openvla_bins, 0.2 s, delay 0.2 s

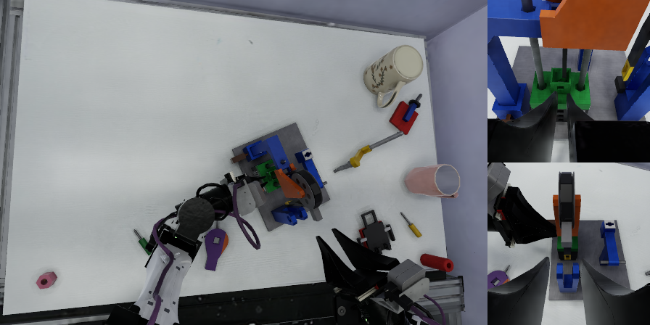R 154 136 506, -44 -87 22, 88 -38 28, 31. L 42 40 625, 88 -38 30, 41 91 -5, 9. Camera 700, 23 -12 -97

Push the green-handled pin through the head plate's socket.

128 128 128 128 128 128 98 126 129 126 128 128 128 27
